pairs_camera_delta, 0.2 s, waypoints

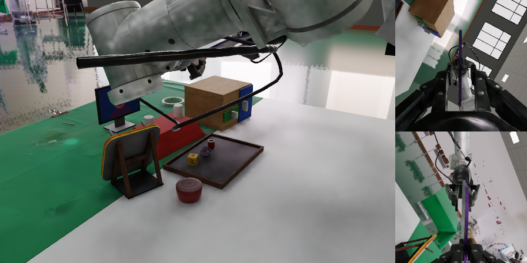R 82 -229 968, -71 35 -61, -37 -92 -9, 5. L 3 -185 830, 28 -20 94, -38 -92 -9, 30. Camera 501, 0 -91 -40

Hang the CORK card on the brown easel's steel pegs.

R: rotation rx=+0.0 ry=+0.1 rz=+0.1 grip=-5 | L: position x=+9 y=-4 z=+22 rotation rx=+0.2 ry=+0.3 rz=+0.0 grip=+1
